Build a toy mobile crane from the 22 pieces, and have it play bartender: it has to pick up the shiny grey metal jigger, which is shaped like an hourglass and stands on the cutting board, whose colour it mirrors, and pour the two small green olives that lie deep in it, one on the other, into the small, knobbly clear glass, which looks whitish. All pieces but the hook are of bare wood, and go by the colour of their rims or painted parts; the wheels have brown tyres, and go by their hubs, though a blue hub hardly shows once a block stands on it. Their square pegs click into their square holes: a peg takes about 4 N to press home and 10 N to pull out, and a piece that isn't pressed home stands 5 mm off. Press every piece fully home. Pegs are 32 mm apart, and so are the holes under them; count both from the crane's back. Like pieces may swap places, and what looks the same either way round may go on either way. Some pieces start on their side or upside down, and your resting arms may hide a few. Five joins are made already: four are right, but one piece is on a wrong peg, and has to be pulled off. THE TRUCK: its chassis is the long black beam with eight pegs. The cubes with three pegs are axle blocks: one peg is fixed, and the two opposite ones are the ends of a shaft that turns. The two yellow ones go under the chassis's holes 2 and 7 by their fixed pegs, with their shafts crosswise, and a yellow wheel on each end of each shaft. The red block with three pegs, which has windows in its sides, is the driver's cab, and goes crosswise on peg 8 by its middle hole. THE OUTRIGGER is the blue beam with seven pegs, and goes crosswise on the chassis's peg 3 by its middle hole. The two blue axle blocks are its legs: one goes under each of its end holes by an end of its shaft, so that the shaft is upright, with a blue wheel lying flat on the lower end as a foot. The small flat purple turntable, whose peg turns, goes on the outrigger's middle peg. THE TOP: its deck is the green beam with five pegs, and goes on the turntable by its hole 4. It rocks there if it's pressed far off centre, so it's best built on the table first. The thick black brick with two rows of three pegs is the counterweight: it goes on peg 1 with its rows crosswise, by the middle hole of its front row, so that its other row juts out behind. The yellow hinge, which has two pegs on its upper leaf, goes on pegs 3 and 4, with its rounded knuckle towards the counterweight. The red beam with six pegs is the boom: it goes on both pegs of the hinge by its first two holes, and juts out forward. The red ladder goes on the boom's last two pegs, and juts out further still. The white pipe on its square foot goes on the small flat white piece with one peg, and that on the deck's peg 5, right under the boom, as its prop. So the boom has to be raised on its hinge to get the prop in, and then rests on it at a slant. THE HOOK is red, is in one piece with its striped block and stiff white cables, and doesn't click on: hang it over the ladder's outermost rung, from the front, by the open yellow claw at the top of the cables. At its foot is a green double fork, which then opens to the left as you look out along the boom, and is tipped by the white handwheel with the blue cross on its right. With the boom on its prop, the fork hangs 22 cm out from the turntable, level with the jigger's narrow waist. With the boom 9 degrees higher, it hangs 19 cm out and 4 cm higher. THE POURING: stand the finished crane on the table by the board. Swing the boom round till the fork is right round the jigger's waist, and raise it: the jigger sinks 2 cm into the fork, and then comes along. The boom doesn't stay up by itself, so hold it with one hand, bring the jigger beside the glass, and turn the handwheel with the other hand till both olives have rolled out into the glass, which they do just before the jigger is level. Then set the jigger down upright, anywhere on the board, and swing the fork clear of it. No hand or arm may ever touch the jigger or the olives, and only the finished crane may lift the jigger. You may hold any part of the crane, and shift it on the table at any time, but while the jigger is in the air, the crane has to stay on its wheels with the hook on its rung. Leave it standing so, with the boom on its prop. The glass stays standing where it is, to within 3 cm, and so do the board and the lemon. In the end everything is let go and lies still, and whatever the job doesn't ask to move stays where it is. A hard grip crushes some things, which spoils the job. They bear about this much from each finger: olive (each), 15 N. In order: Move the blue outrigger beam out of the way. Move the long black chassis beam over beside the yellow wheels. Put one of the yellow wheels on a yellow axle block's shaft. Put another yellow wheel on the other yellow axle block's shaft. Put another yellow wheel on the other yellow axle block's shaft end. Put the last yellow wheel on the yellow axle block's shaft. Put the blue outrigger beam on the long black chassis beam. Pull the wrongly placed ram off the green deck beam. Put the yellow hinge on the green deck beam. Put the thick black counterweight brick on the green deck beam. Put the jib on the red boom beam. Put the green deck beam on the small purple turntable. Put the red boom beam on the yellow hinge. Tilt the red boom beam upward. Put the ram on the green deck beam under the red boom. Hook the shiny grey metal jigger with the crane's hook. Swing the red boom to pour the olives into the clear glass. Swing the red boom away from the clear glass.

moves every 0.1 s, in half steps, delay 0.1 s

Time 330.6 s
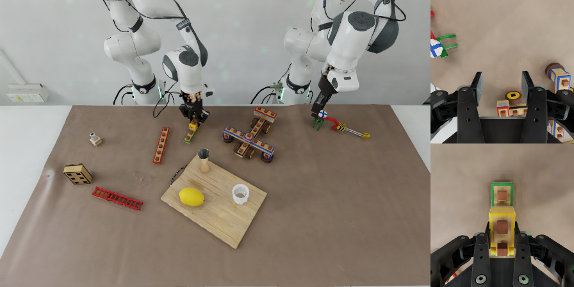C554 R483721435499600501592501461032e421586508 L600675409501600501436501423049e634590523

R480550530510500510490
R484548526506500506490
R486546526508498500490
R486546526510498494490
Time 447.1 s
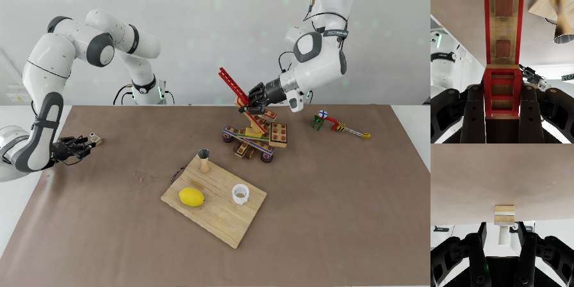C554 R372718409549550571417501556049e392624443 L526666408424563513484501401032e621587505

hold
R502506506
R508512514
R508512514
R512512520
R514512524
R516510524
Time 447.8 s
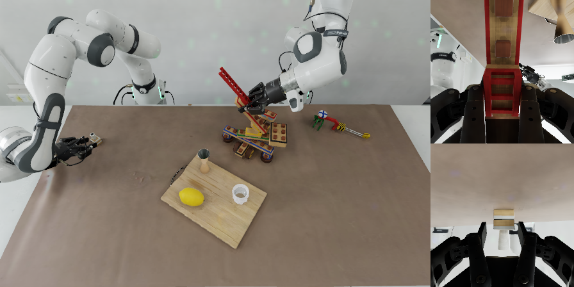C554 R373721410549550572417500556049e393624443 L526666408424563513484501401032e621587505

R516506524
R516502524
R516500524
R516498524
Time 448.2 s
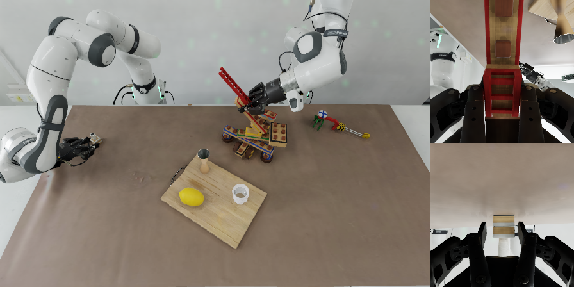C554 R374723412549549572417499556049e393624442 L526666408424563513484501401032e621587505

R514494522
R512488518
R510486516
R510484512
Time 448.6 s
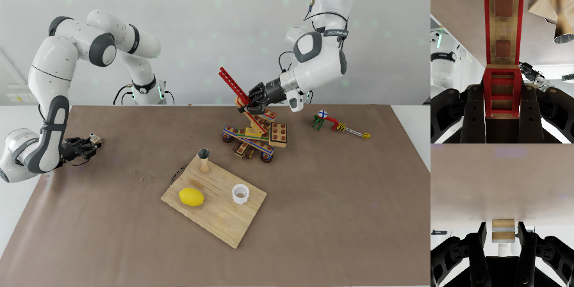C554 R375724413549549572417499556049e394623443 L526666408424563513484501401032e621587505

R510484512
R510486512
R508488512498500498460
R506490508498500498460
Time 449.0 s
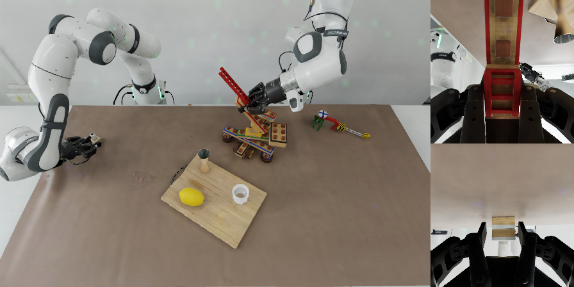C554 R376723414549549572417500557049e394621444 L526666408424563513484501401032e621587505

R504496506498500500460
R502500502500500500467
R500502500500500500468
R498504498500500500468
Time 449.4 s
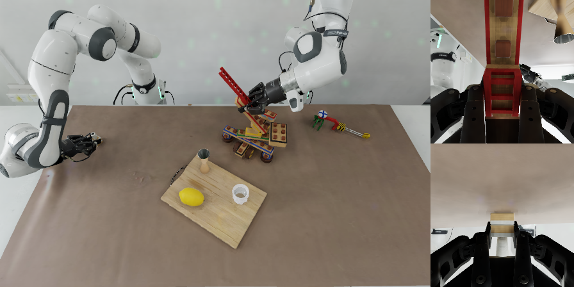C554 R376722415549550571418500557032e395620445 L526666408424563513484501401032e621587505

R498504496500500500468
R498502496
hold
hold
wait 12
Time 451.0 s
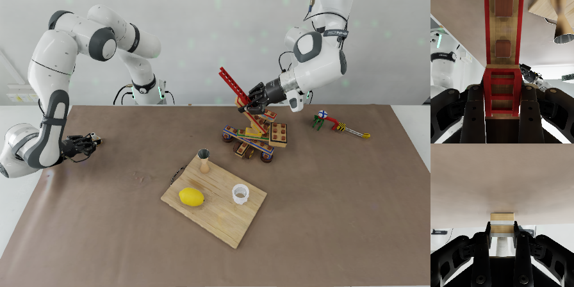C554 R376723414549550571418500557032e395620445 L526666408424563513484501401032e621587505

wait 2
R500484502
R500468502
R528448500498506502490
R554430500496512506490
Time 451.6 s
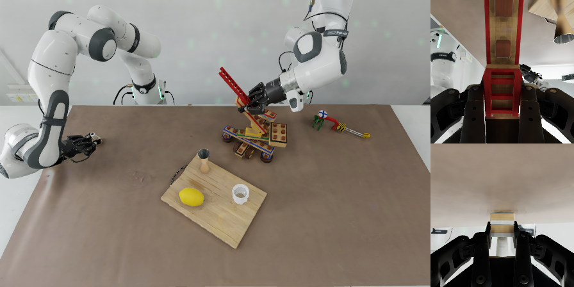C554 R376721414549550572417501556032e395618446 L526666408424563513484501401032e621587505

R606424501492522512490
R654422503488532516490
R690430507484540518490
R706438514484544518490
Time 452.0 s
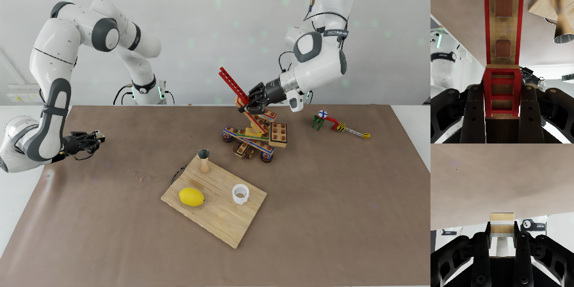C554 R390713411552555565423496564032e400610453 L526666408424563513484501401032e621587505

R712444522484546514490
R708448526486548512490
R704452526486550510490
R700452526488552508490
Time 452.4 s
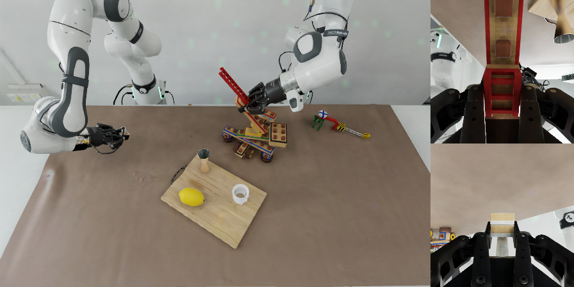C554 R420706409558564551437495578032e408597469 L526666408424563513484501401032e621587505

R696452523490554506490
R694452523490554504490
R690452523492554502490
R686452523494554500490
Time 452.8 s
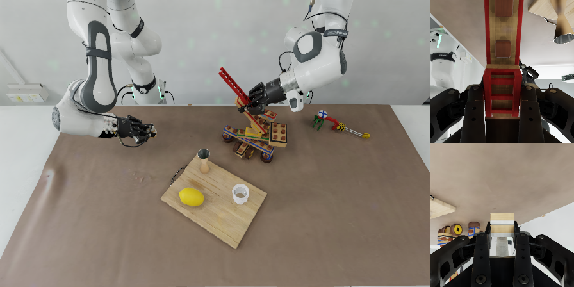C554 R453700408566568531460497591032e412589487 L526666408424563513484501401032e621587505

R682452523494554496490
R678452523496554494490
R674454523496554494490
R670454521498552492490
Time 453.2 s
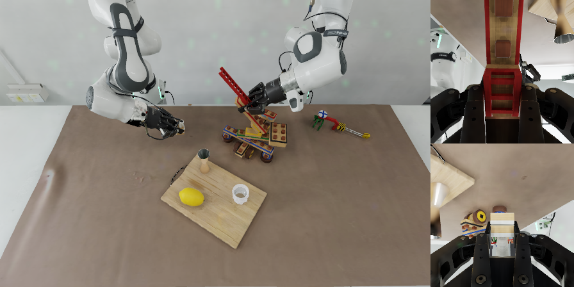C554 R479694408572568515479500598032e414587497 L526666408424563513484501401032e621587505

R668456519500552490490
R664456517502550488490
R652462513502548488490
R644466509502544486490
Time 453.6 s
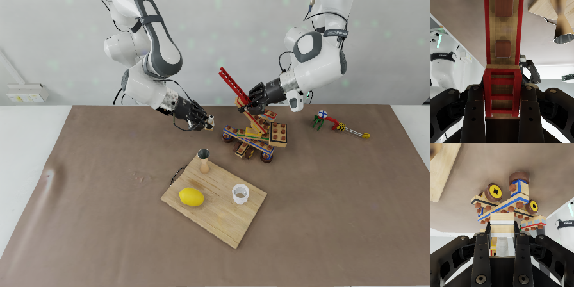C554 R508689409577564498501502600032e418586502 L526666408424563513484501401032e621587505

R628476501504538488490
R618490491504532490490
R596510481506522492490
R582526473506516496490
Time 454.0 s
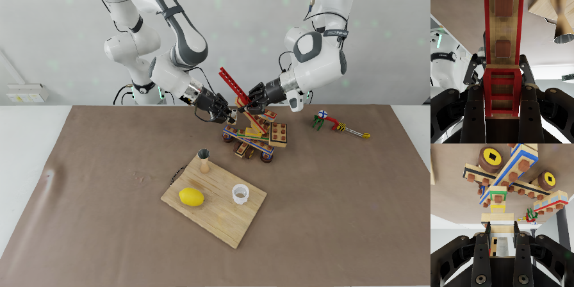C554 R527684411579560487514503599032e422587501 L526666408424563513484501401032e621587505

R554534472506512498490
R534534476504512498490
R514524484502510498490
R504512490500508498490
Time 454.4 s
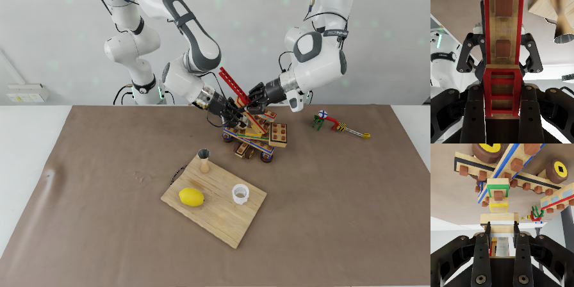C554 R535689408579559487516500599032e427589494 L526666408424563513484501401032e621587505

R498502496500508500490
R494498498498508500490
R494498498498508500490
R494500500500508500490
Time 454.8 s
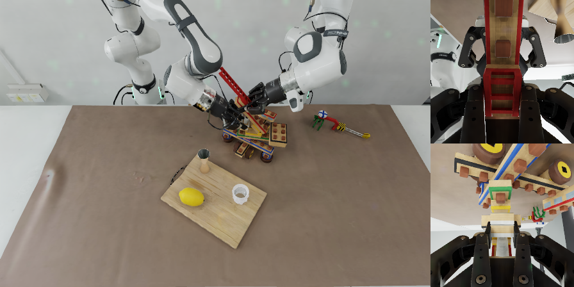C554 R535690407579559486517500599032e428589492 L526666408424563513484501401032e621587505

R494500502500506500490
R494500504
R494500504
R494500504
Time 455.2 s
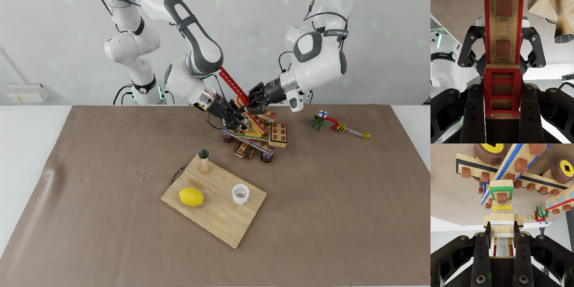C554 R536690407579559484520500598032e428589492 L526666408424563513484501401032e621587505

R494500504
R494498504
R494498504
R496496504
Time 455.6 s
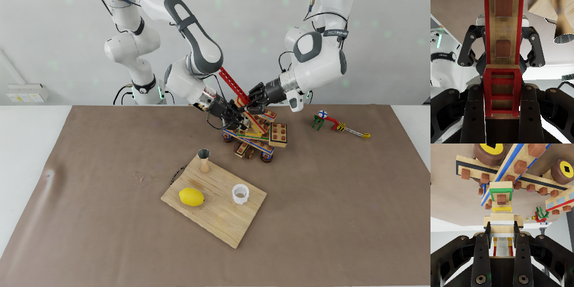C554 R535690407579559484520500598032e428589492 L526666408424563513484501401032e621587505

R496496502
R496494502
R496494502
R498496502
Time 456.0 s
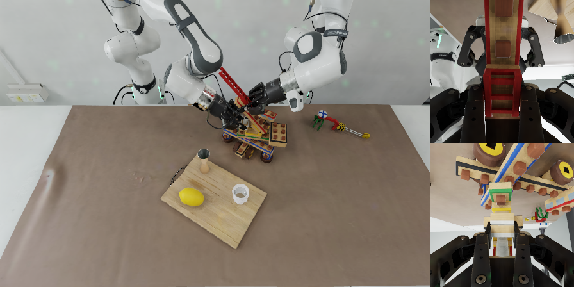C554 R535690407579559484520500598032e428589493 L526666408424563513484501401032e621587505

hold
hold
hold
hold
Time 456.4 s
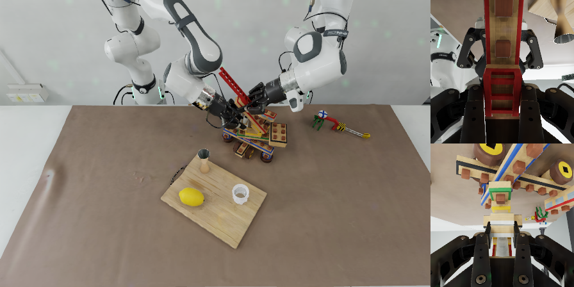C554 R535690408579559484520500598032e427589493 L526666408424563513484501401032e621587505

R498504500498498492490
R494508500496494486490
R490512500494490482490
R490510496496492486490
R492506494498496492490
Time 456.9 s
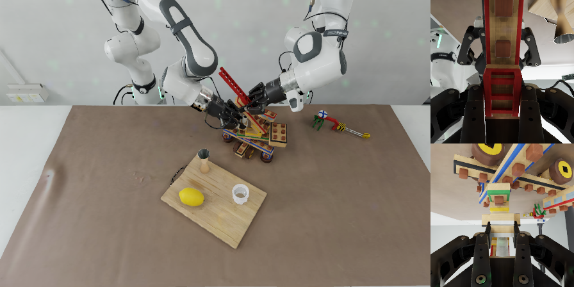C554 R534691408583553485517502599032e427589493 L526666408424563513484501401032e621587505

R498502494
R504500496
R504500498
R504500498
R504502496
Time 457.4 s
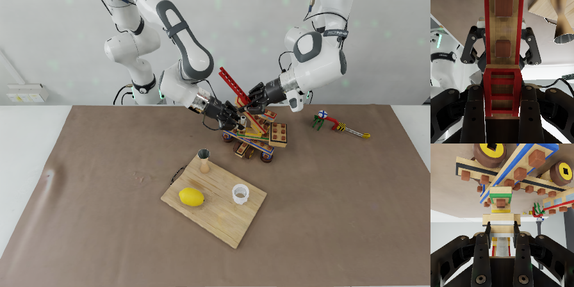C554 R533691408584552485517502599032e427589493 L526666408424563513484501401032e621587505

R502502496
R502502496
R502504496
R504504498
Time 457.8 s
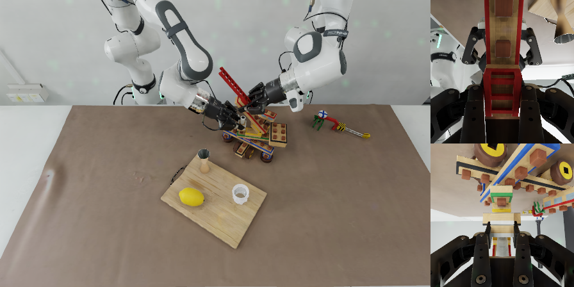C554 R533690408584552485516502599032e427589493 L526666408424563513484501401032e621587505

R504504500
R504504500
R504504498
R502504496
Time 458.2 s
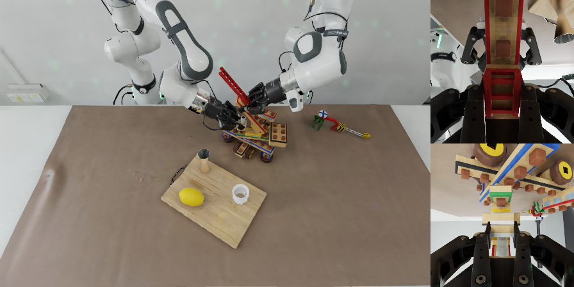C554 R533690408584552485516502599032e427589493 L526666408424563513484501401032e621587505

R502504496
R502504496
R502502496
R502500496
